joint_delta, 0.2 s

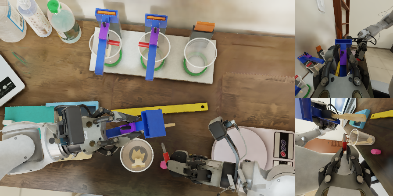R joints -90 -29 56 -116 18 -20 38, 225 -54 168, 6 98 -21, 29 -22 -93, 10. L joints 74 -34 -36 -113 61 -18 34, 287 31 264, 30 -94 18, -95 -31 -1, 19. Camera 227 -1 1007, 16 2 -99, 14 -99 0

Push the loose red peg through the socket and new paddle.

R458488510487555498476490 L511499484505494485492481
